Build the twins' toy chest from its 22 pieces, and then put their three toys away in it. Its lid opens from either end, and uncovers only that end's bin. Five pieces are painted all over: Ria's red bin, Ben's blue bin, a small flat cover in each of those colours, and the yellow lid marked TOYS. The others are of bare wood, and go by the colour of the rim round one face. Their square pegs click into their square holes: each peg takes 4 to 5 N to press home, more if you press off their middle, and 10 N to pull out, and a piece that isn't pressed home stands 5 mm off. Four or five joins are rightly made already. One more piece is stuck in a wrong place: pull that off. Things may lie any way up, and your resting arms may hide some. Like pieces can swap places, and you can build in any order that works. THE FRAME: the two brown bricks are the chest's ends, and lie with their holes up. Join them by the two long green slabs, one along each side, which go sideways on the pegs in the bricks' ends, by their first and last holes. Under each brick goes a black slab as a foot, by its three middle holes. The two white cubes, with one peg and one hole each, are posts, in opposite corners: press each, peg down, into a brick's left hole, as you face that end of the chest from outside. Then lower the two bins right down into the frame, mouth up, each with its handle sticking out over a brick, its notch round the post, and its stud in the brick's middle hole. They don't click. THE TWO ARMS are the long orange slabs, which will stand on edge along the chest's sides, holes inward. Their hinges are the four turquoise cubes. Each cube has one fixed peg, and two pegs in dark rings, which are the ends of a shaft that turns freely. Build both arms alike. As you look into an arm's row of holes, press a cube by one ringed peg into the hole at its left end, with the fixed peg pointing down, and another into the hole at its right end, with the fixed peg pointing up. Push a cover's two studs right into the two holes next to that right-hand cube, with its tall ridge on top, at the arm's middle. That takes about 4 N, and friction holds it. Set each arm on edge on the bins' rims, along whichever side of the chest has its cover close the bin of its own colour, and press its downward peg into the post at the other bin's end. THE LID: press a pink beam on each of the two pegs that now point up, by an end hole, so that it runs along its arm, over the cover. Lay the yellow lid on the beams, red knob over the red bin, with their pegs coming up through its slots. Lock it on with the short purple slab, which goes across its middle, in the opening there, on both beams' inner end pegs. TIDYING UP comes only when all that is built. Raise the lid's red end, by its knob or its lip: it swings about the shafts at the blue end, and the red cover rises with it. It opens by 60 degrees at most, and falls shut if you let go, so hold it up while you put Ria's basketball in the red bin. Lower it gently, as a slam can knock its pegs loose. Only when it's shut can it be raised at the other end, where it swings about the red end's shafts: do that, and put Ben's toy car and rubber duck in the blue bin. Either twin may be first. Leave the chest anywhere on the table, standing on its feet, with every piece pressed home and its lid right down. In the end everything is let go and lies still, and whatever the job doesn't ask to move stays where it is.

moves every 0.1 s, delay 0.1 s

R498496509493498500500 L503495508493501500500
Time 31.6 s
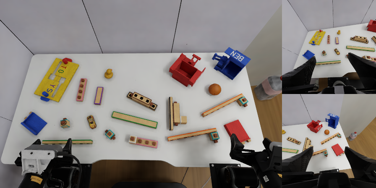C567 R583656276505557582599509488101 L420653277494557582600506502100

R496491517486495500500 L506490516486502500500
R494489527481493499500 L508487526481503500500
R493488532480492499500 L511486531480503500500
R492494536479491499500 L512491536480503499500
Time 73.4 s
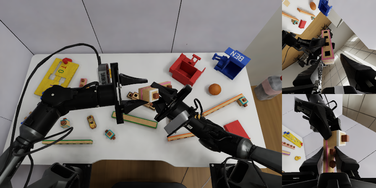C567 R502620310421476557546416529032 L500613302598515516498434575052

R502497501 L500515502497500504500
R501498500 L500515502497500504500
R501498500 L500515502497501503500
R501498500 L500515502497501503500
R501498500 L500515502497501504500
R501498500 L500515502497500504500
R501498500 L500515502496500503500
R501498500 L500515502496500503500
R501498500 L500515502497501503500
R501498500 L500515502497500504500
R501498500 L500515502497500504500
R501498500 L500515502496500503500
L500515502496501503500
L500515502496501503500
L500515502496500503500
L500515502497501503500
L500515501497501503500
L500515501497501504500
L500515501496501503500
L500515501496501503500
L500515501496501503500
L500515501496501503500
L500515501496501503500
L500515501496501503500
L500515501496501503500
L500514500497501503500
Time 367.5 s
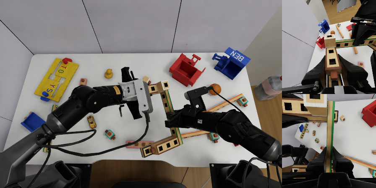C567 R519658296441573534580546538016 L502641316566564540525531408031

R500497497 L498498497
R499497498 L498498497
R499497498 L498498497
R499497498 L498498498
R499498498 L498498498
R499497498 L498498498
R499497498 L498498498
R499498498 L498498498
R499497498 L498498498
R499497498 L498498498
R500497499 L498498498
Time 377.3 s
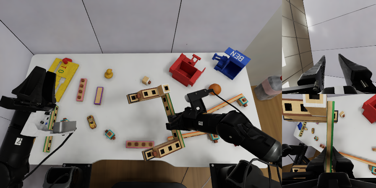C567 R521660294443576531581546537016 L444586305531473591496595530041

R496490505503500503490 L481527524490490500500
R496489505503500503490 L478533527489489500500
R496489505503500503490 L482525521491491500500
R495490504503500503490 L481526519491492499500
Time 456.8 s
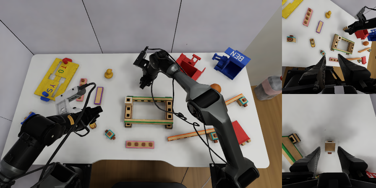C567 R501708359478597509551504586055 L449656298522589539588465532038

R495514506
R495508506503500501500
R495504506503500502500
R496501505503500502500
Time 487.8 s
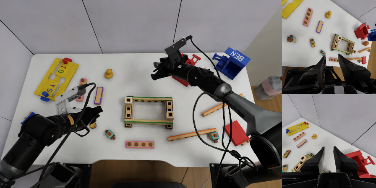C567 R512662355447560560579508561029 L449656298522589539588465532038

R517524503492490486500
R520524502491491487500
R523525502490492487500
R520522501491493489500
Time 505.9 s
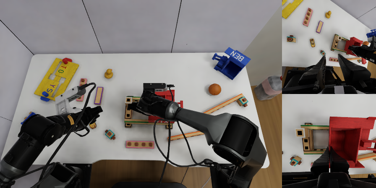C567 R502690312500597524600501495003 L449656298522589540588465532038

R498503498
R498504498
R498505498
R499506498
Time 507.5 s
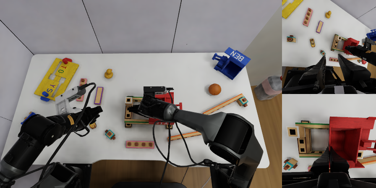C567 R502696311500597524600501496003 L449656298522589539588465532038

R500501500
R500502500
R500503500
R500503500
R500503500
R500502500
R499503500
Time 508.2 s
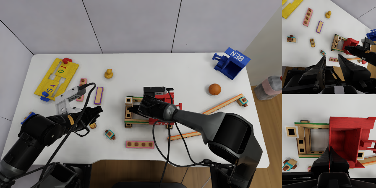C567 R502697311500597524600501496003 L449656298522589539588465532038

R499503500
R499503500
R500503500
R500502500
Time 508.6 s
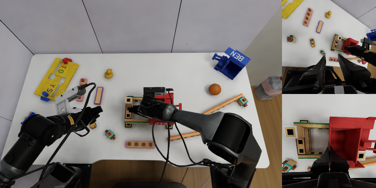C567 R502698312500597524600501496003 L449656298522589539588465532038

hold
hold
hold
R500500500500501501526
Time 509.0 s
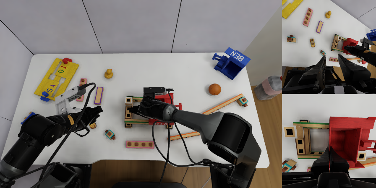C567 R502698312500597524600501496003 L449656298522589539588465532038

R500500500500500501525
R500501500500500501517
hold
hold
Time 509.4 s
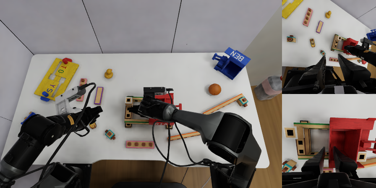C567 R502699312500597524600501496027 L449656298522589539588465532038

hold
hold
R499484495
R498469491
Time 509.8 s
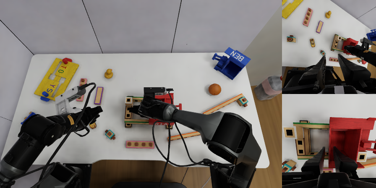C567 R502698312499597524600502496027 L449656298522589539588465532038

R494458490497502507500
R488453489494502514500
R483456492493501520500
R482459495493501522500
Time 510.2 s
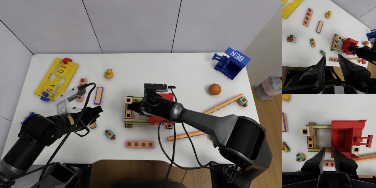C567 R499686310490597523599512494027 L449656298522589539588465532038

R483460499495500523500
R481458501497500525500
R481456505499500526500
R483455506500501526500
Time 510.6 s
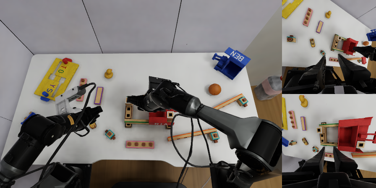C567 R495673310467593517593535491027 L449656298522589540588465532038

R486456508502502525500
R489456510504503524500
R493456514506504524500
R497456517507505523500
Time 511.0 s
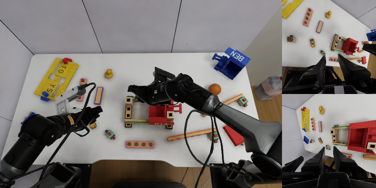C567 R491659313444580520580558489027 L449656298522589540588465532038

R502457521509507522500
R505457524510509521500
R512461528511511520500
R517463530512513518500
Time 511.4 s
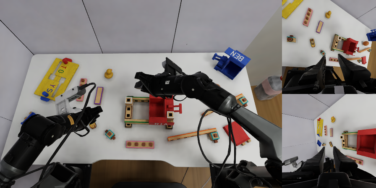C567 R491646320429563532563577489027 L449656298522589540588465532038

R523470532512514515500
R526476532511515512500
R522483526509512508500
R524489525508513505500
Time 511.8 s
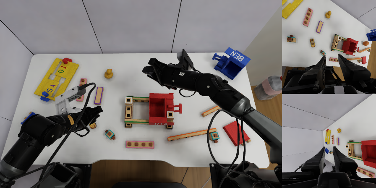C567 R498638331427547550549587490027 L449656298522589540588465532038

R528492526508514504500
R528494525507513503500
R531497525507514502500
R534500524507515500500
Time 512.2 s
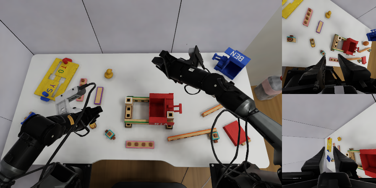C567 R506636339434540563544589490027 L449656298522589540588465532038

R534502523506515499500
R536505523505515497500
R537508522505515496500
R538510521504515495500
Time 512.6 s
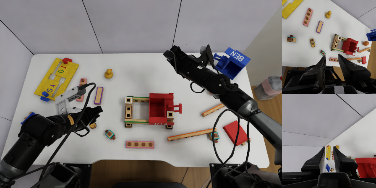C567 R517638348446537576544589488027 L449656298522589540588465532038

R539513519503514494500
R539516518502514494500
R538519517502514493500
R538522515501513491500
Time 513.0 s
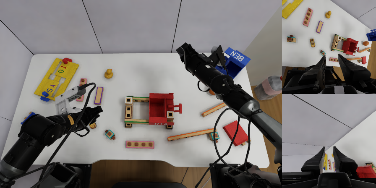C567 R530642354461537585546587483027 L449656298522589540588465532038

R539524514500513490500
R539524513499513490500
R539525511499513489500
R539526510498513489500
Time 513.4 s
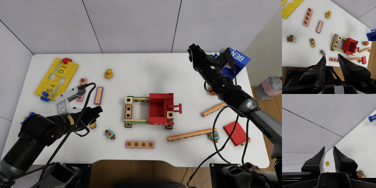C567 R543649359478539589553582477027 L449656298522589540588465532038

R538526508497512488500
R538527507496511487500
R539528505496511487500
R536527504496510488500
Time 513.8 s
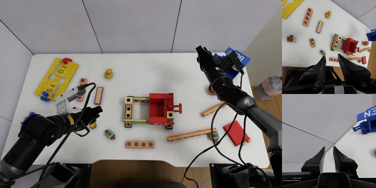C567 R555656362495543590559574468027 L449656298522589540588465532038

R536527503495510487500
R537527502494509485500
R534525501494508486500
R535527499494509486500
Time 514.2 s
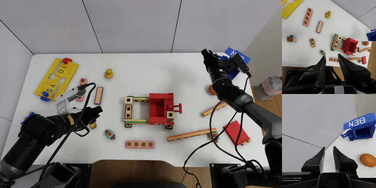C567 R567664363511546588565564459027 L449656298522589540588465532038

R536528498493509486500
R533525498493508487500
R534526496492507486500
R535528495491507485500
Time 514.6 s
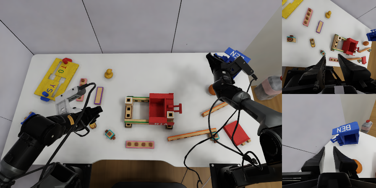C567 R579672363525548584570551450027 L449656298522589540588465532038

R530525495492506487500
R531526494491506486500
R533527493490506485500
R528523494491505487500
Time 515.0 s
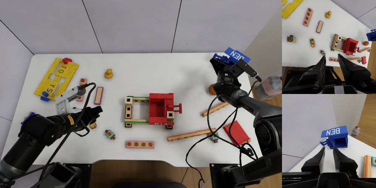C567 R589680361538550578573536442027 L449656298522589540588465532038

R527523493491505487500
R524521493491504488500
R523521493492504488500
R519517494493503490500
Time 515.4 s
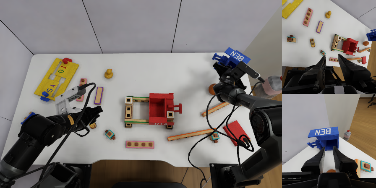C567 R598686359548551571574520436027 L449656298522589540588465532038

R516515495494503492500
R513512497494501493500
R511511497495501494500
R509509498496501495500
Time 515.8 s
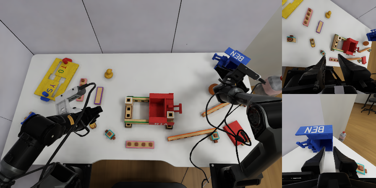C567 R603691357554551567573511433027 L449656298522589540588465532038

R508508499496501495500
R508508499496501495500
R508507499496501495500
R507505500498501496500
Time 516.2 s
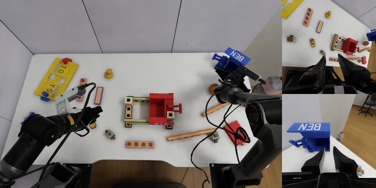C567 R606693356557551565573505432027 L449656298522589540588465532038

R505503501499501497500
R503502501
R502501502
R501501502
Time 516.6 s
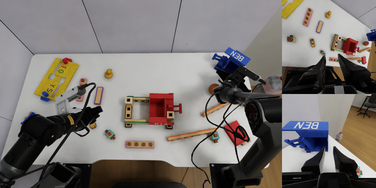C567 R607694356558551564573502431027 L449656298522589540588465532038

R501501502
R501501502
R501501502
R501501502
R500500502
R500499502
R500499502
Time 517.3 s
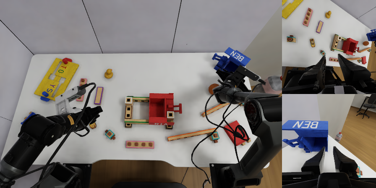C567 R608694356559550563573502431027 L449656298522589540588465532038

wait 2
R503504507
R506507512
R508509514501499500500
R507509513
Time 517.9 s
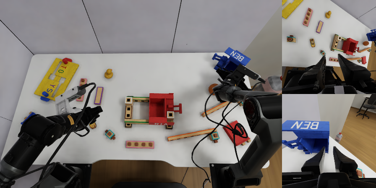C567 R609696358559550563573501431027 L449656298522589540588465532038

R503507509
R503506507
R503505506
R504506506
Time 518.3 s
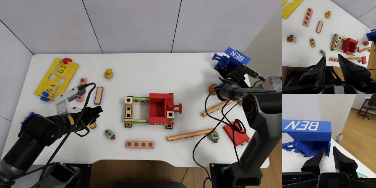C567 R611697361559549564573500432027 L449656298522589540588465532038

R503506507
R503507507
R502506506
R500505503500500502474
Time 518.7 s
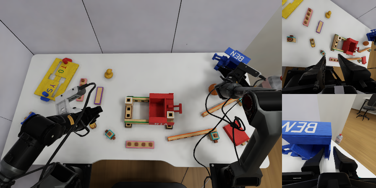C567 R613699363560548564573500432027 L449656298522589540588465532038

R498504502500500502474
R498503501500500502487
R498503500
R498503501
